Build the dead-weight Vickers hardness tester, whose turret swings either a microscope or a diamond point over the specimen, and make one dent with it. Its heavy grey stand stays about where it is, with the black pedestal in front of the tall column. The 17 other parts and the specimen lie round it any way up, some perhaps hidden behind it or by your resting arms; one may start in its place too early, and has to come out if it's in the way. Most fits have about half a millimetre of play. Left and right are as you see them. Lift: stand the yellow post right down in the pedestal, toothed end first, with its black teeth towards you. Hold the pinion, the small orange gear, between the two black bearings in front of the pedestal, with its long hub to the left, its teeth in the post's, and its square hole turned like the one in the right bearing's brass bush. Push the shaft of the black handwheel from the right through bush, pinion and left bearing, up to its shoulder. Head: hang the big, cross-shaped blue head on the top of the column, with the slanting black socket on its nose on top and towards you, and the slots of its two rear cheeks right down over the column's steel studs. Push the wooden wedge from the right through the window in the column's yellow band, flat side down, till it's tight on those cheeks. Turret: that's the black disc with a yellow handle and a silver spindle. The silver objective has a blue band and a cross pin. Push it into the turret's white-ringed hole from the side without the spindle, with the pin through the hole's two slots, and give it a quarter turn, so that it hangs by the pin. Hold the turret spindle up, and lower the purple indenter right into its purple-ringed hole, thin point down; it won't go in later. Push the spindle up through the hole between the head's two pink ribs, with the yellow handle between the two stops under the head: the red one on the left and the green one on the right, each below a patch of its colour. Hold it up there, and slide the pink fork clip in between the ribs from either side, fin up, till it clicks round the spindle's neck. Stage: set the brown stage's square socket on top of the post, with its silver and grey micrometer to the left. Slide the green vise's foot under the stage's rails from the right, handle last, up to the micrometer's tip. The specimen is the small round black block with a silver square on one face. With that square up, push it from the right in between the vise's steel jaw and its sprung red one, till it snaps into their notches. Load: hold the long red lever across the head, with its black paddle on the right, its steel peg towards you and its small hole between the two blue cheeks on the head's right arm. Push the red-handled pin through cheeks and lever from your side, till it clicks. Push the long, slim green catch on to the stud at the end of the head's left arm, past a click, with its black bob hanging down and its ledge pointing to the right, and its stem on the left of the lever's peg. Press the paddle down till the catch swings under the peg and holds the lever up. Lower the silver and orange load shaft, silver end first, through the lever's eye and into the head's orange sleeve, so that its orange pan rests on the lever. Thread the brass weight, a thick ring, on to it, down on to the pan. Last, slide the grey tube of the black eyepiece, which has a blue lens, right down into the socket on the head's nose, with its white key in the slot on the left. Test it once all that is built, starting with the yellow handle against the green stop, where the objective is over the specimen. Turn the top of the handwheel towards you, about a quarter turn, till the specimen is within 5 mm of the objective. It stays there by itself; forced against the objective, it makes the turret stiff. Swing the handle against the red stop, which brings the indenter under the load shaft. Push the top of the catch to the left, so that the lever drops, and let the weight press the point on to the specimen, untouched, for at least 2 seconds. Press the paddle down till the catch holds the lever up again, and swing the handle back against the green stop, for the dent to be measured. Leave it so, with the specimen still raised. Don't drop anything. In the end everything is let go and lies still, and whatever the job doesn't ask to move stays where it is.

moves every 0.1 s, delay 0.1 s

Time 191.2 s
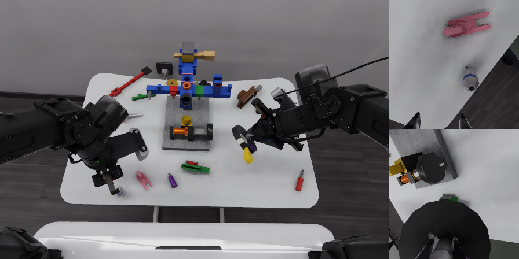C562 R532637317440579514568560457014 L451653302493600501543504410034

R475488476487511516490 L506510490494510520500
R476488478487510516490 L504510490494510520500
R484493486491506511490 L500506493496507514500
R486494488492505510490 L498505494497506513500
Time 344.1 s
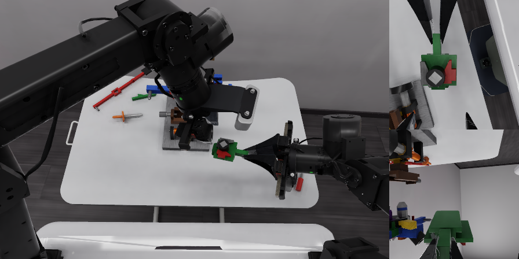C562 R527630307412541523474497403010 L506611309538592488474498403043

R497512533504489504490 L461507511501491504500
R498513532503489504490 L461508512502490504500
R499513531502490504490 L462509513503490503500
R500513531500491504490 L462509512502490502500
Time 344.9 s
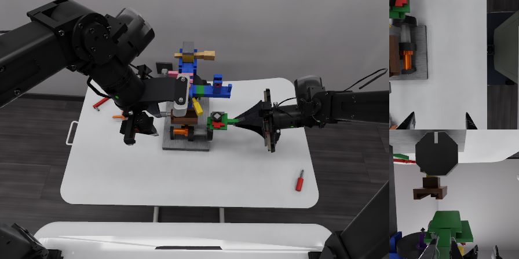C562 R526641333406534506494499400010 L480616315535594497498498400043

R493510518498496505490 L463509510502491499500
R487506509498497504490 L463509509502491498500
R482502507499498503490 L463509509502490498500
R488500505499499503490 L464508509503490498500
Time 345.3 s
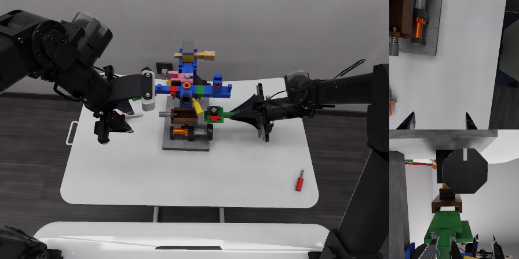C562 R523647341405530501499499400010 L463620319537593505514500401043

R495498501 L464507510503490497500
R499497499 L464507510502490497500
R500497498 L464507509502489497500
R500498498 L464508508502489497500
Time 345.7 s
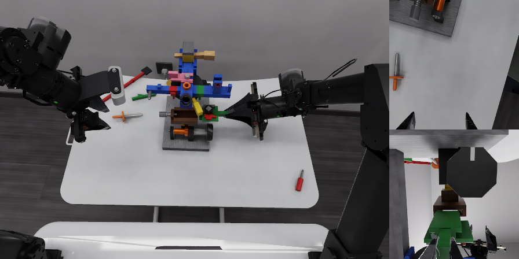C562 R521647341405530501499499400010 L449623323538591514529502404043

R500498498 L464507509502489497500
R500498498 L463508508502489498500
L463509507501489498500
L466509506501490498500
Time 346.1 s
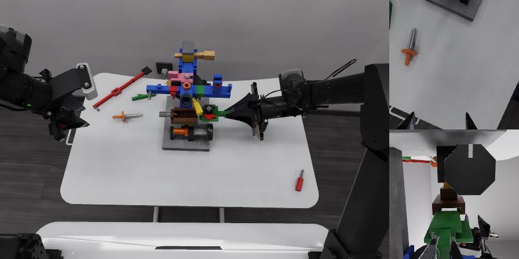C562 R521647341404529500499498400010 L437625326538590521542503409043

L479507504500494499500
L483507501500495499500
L483507500499495499500
L482507500499494499500
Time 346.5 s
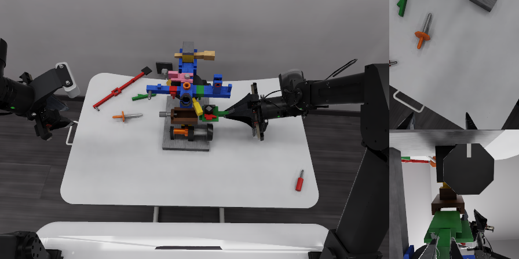C562 R521646341404528500499498400010 L427628327537589526552503415043

L487506500499496499500
L490506499499497499500
L491505499499497499500
L492505499
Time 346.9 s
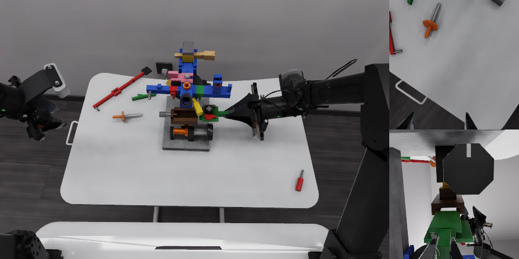C562 R521646341404528500499497400010 L422629327536589527556502417043

L492505500499498499500
L493505499499498499500
L493504499499497499500
L496503499
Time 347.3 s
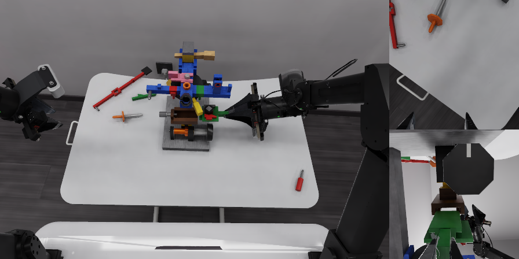C562 R521646341404528500499497400010 L420630327536589528559502419043

L498502499
L500502499
L500502499
L500502499
L500502499
L500502499
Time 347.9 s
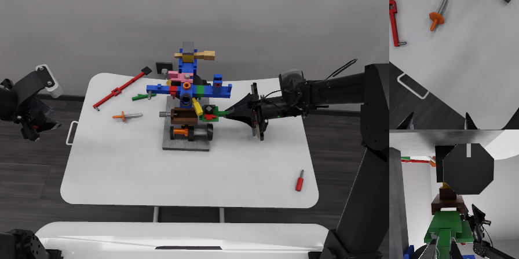C562 R521646341404528500499497400010 L419630327536589528559501420043

hold
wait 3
R499500500
R498500499
R497500500
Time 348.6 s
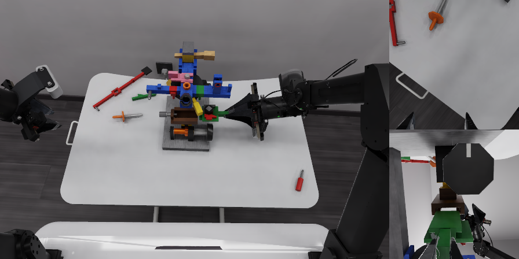C562 R521646341404528500499497400010 L419631327536589528559501420043

R496500500
R496501500
R497502500
R498503500
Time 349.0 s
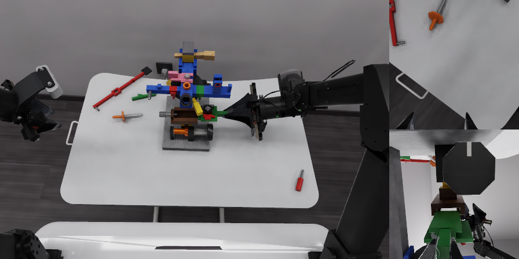C562 R520646341404528500499497400010 L419631327536589528559501420043

R498504500
R496503500
R494503500
R495503499
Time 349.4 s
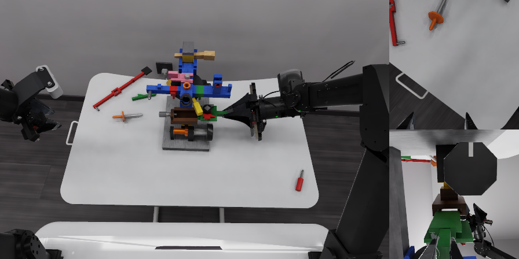C562 R520647341404528501498497400010 L419631327536589528559501420043

R495503499
R495503500
R495503500
R495503499
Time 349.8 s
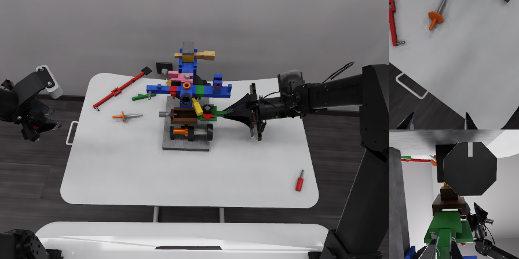C562 R520647341404527501498497400010 L419631327536589528559501420043

R495502499
R495502500
R495503500
R495502499
R495502500
R495502500
R495503499
R495503499
R498502500
R500501500
R502501500500500499490
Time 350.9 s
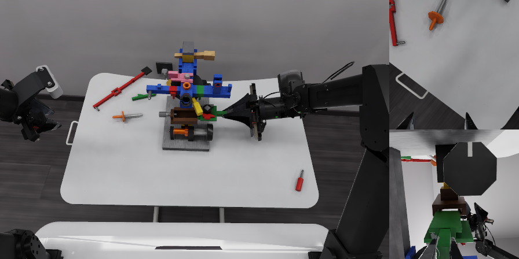C562 R520647341404527501498496400010 L419631327536589528559501420043

R504500499
R504499499501500499490
R504497498503500497490
R503497500503501497490
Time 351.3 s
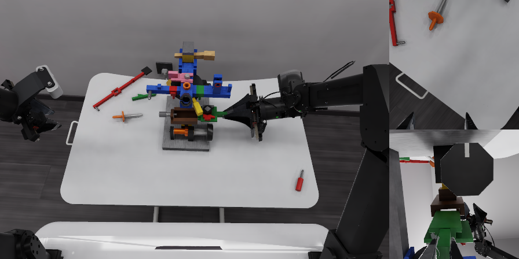C562 R520646340404528500499497400010 L419631327536589528559501420043

R503500501502501497490
R503503501
R503503501
R503503501
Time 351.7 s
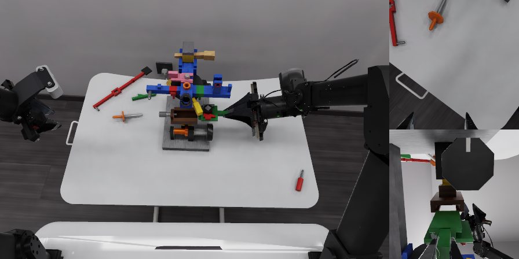C562 R521645340404529501498498400010 L419631327536589528559501420043

R503502501
R502502501
hold
hold
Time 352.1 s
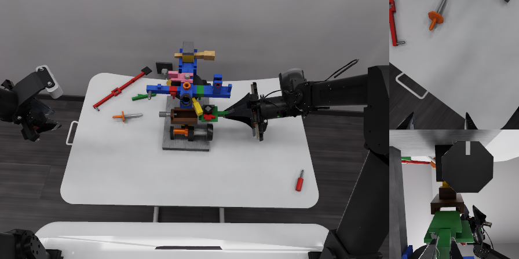C562 R521646340405530501498498400010 L419631327536589528559501420043

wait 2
R500501499
R499502498501500501490
R498502499
R496500500
R496500500
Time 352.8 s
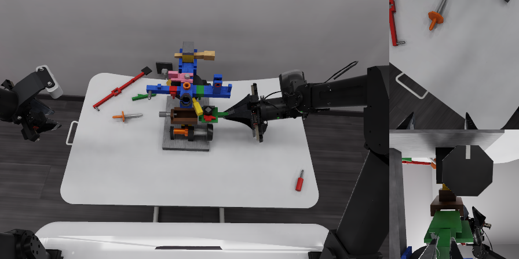C562 R521647341405530502498500400010 L419631327536589528559501420043

R497501499
R497502500
R497502501
R496502500
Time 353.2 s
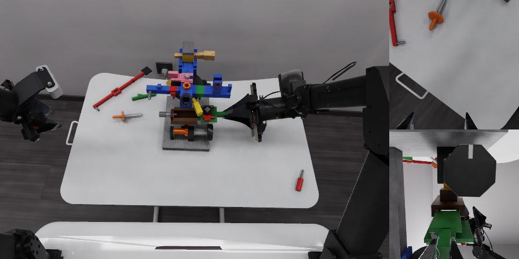C562 R520646341405530502498501400010 L419631327536589528559501420043

R495502500
R496502500
R497502499
R498501499
